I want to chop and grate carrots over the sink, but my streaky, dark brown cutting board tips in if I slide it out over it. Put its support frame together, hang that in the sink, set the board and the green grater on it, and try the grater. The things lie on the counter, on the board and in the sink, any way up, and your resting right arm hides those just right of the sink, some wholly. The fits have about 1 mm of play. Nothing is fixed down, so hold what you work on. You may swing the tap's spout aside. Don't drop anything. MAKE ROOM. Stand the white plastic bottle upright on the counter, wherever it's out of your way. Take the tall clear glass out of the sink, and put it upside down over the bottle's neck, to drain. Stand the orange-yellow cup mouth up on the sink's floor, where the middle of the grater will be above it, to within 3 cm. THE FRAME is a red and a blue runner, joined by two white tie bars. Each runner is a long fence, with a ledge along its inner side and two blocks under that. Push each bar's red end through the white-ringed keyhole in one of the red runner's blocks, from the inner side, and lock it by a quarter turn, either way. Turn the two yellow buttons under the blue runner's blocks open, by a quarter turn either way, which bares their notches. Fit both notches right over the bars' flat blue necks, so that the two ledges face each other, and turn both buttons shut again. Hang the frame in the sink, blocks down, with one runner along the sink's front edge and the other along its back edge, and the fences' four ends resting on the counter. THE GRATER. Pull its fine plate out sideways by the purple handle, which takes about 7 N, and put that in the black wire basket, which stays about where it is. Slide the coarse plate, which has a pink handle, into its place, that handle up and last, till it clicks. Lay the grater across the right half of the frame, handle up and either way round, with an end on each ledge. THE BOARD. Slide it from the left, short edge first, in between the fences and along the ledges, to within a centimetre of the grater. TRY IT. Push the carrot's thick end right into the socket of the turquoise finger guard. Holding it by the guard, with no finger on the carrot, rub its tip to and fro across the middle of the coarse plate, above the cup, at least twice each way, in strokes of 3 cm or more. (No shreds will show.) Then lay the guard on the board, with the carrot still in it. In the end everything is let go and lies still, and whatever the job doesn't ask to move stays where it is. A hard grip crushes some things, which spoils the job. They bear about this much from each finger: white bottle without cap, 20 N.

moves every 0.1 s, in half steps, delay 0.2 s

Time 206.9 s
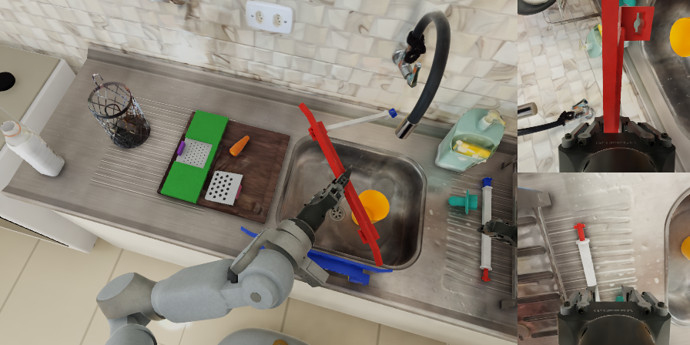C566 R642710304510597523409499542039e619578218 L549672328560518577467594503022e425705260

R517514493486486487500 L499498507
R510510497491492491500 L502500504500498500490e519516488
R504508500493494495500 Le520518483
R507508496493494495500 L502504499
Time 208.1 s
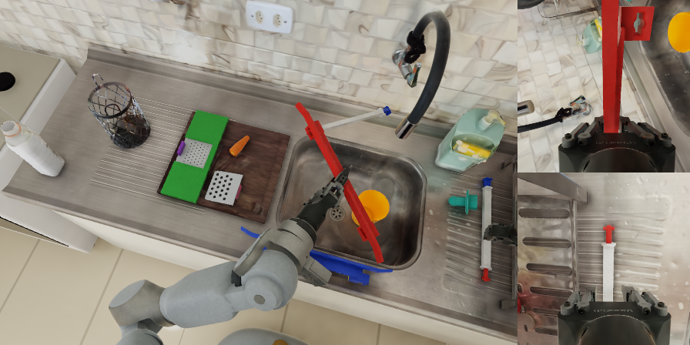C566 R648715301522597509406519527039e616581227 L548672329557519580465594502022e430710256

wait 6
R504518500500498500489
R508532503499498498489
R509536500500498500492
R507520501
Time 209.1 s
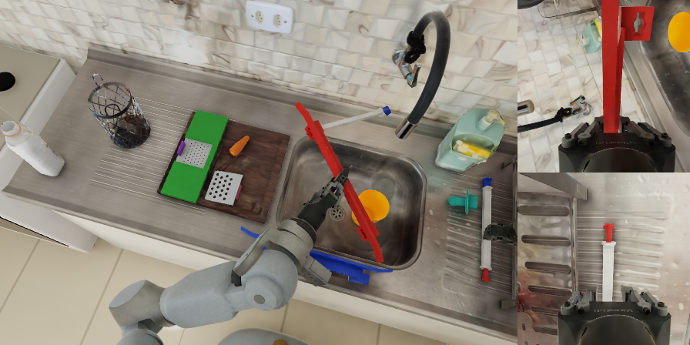C566 R648717302522597509405519526033e616582228 L548672329557519580465594502022e430710256

R505514502
R504516503
R503518501
R503516501
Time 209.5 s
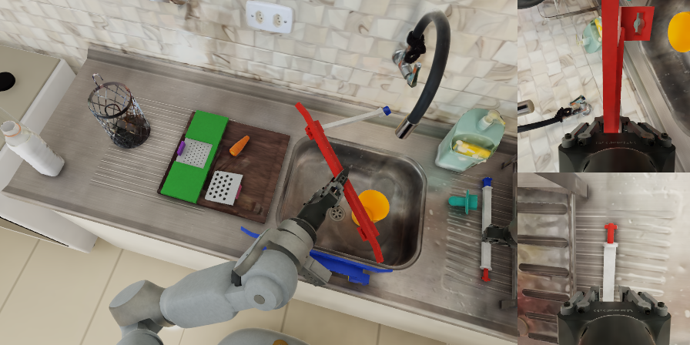C566 R649721302522597509405519525029e618585230 L548672329557519580465594502022e430710256

R504514503
R504516503
R503514501
R501508502
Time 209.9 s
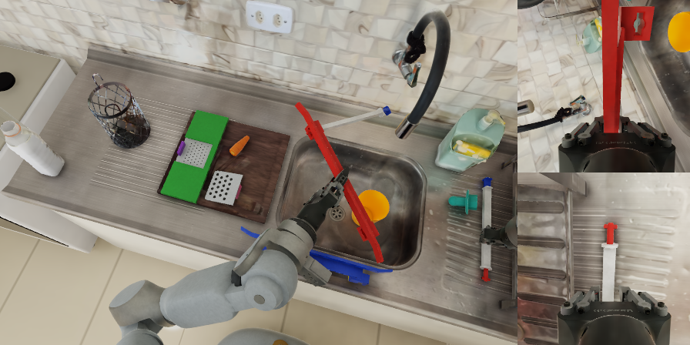C566 R650724302522597509405519525029e618587232 L548672329557519580465594502022e430710256

hold
hold
hold
R502500499500500500471
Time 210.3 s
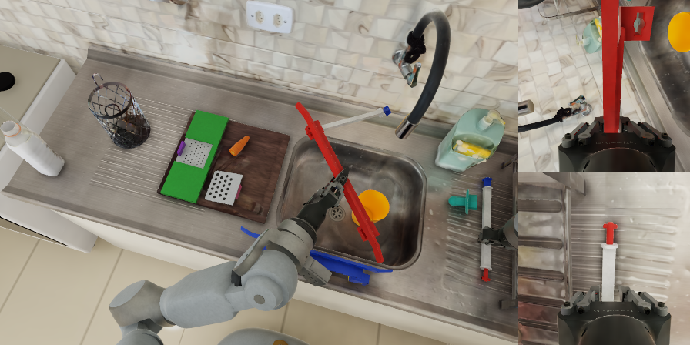C566 R650726302522597509405519525029e619588232 L548672329557519580465594502022e430710256

R500500500500500500471
R500500500500502500482
R502500499500502500482
R502500499499500498482
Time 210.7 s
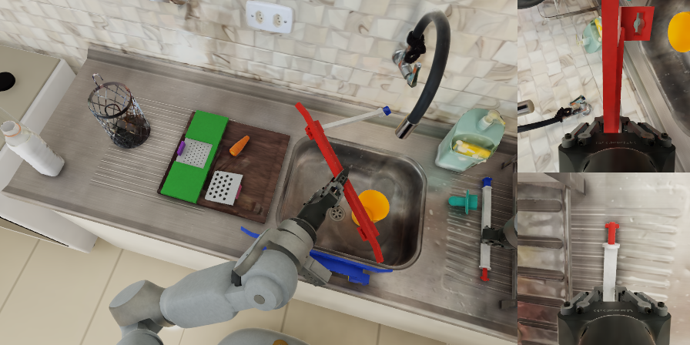C566 R650726303522597509405519525019e619588232 L548672329557519580465594502022e430710256

hold
hold
hold
hold
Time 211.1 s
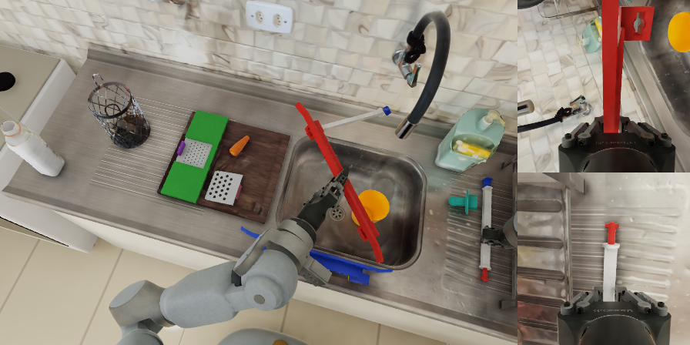C566 R650726303522597509405519525019e618588233 L548672329557519580465594502022e430710256

R494476497500502500490
R487452493501504502490
R460432485501516502490
R436428473500528504490
R416434479499530507490
R415438488500532509490
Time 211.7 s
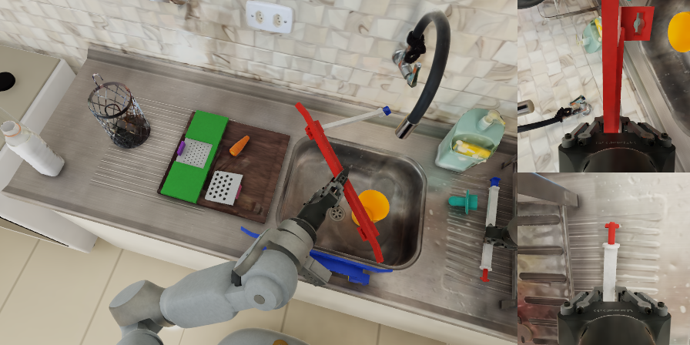C566 R645717299521598506408518535019e615581229 L548672329557519580465594502022e430710256

R421450501500526509490
R433458510500522509490e484484491
R443468512499518507490e502494490
R439470521501518511490
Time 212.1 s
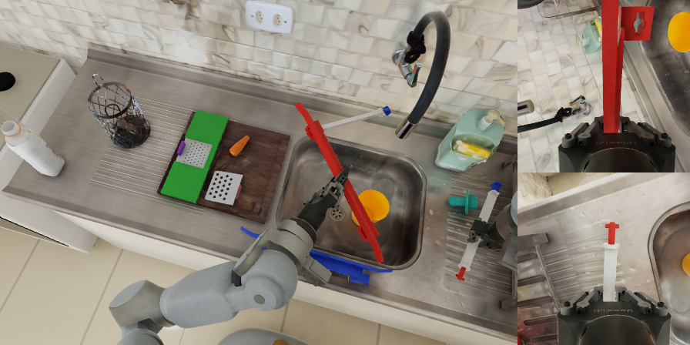C566 R629706297515599502417512554019e605572227 L548672329557519580465594502022e430710256

R435472527501520511490
R441472529500518509490e505506504
R440476532498518510490e519514506
R433482531499520514490
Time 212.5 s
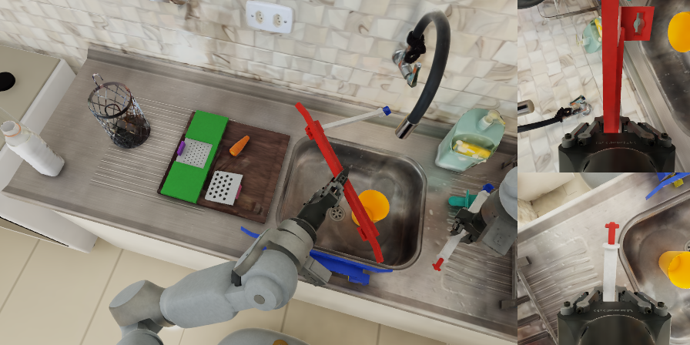C566 R617701299508600499425507566019e603572227 L548672329557519580465594502022e430710256

R435484532498520513490
R437486531497520511490e510520519
R440488532497518511490e519526519
R440490527498516513490
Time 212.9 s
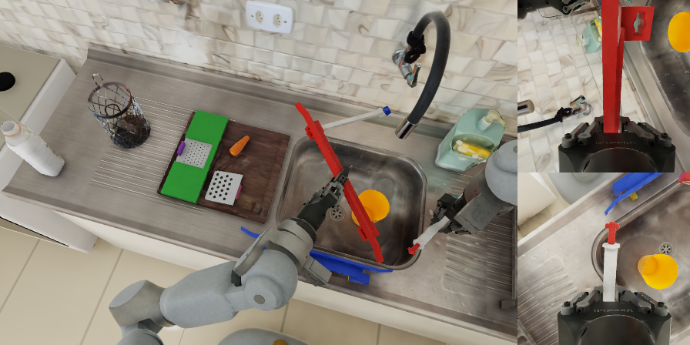C566 R604698304499600496435503576019e604574230 L548672329557519580465594502022e430710256

R461492521498512505490
R470494516497508504490e508516511
R471496513497508504490e515518510
R471496513498508505490
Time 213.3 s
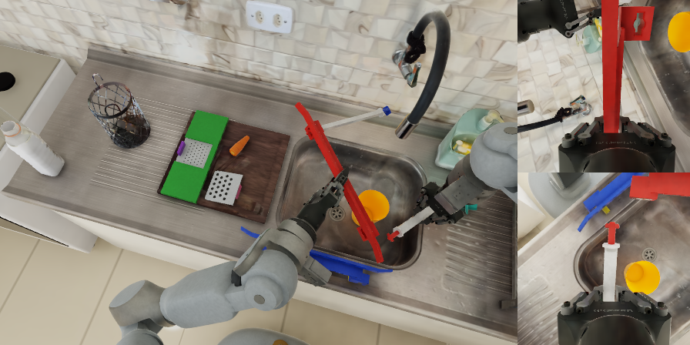C566 R594697308493600493444501583019e605577234 L548672329557519580465594502022e430710256

R478494509497506504490
R484496508499506503490
R484496508e513512502
R485496506499504503490e515514503
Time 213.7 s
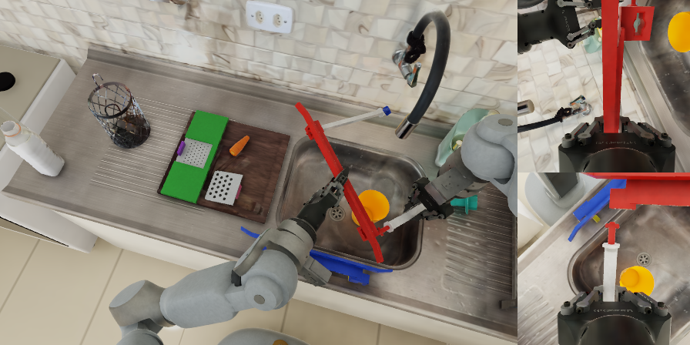C566 R589696309489599492448501585019e606580236 L548672330557519580465594502022e430710256

R483496507499504503490
R486498507499506503490
R489498506
hold
